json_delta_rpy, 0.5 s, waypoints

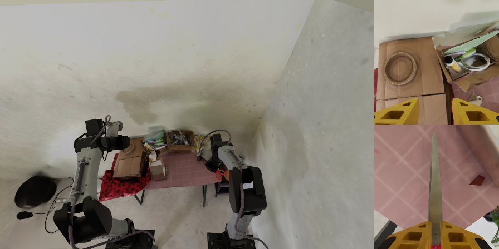R 341 -156 59, 10 15 -98, 81 -58 -1, 6. L 372 296 250, 64 -17 -75, -3 -98 20, 28. Camera -78 -51 879, 67 4 -74, 4 -100 -2

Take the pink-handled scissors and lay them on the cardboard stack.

{"right": {"position": {"x": -16.6, "y": 26.9, "z": 97.5}, "rotation": {"roll": 24.4, "pitch": 3.5, "yaw": -26.8}, "grip": 0.00}, "left": {"position": {"x": -33.7, "y": -38.3, "z": 24.0}, "rotation": {"roll": -24.8, "pitch": 4.4, "yaw": 5.5}}}
